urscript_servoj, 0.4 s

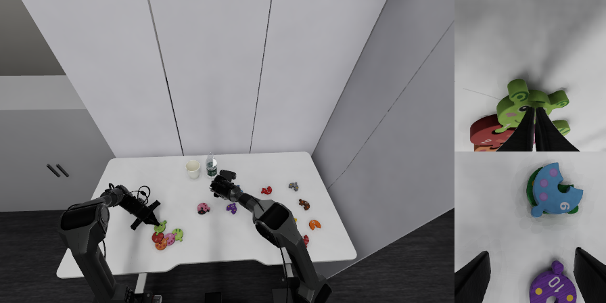R joints 41 130 -101 -25 62 70, 414 -59 54, 35 -20 -91, -35 -93 7, 67. L joints 13 117 -65 -31 65 -9, 303 269 27, -19 -51 -84, 67 -69 27, 0. Camera -81 -15 880, 69 -4 -72, -5 -100 1
servoj([0.7212, 2.2727, -1.7558, -0.4298, 1.0898, 1.2276]) # right
rq_move(83) # right
servoj([0.2266, 2.0461, -1.1312, -0.5398, 1.1327, -0.1582]) # left
rq_move(255) # left

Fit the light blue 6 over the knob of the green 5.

servoj([0.7163, 2.3026, -1.7635, -0.5925, 1.1023, 1.5398]) # right
rq_move(85) # right
servoj([0.2219, 2.0510, -1.1253, -0.5311, 1.1192, -0.1607]) # left
